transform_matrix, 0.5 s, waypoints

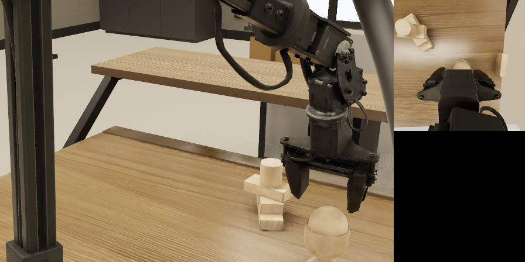R 316 -97 97, 21 -2 -98, -5 -100 1, 51. Camera -192 -234 352, 81 47 -35, 50 -86 0
matrix: 0.976 -0.049 0.213 0.316 -0.046 -0.999 -0.018 -0.097 0.213 0.007 -0.977 0.097; gripper: 0.051

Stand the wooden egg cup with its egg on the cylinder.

matrix: 0.975 -0.059 0.214 0.314 -0.058 -0.998 -0.012 -0.102 0.214 -0.001 -0.977 0.055
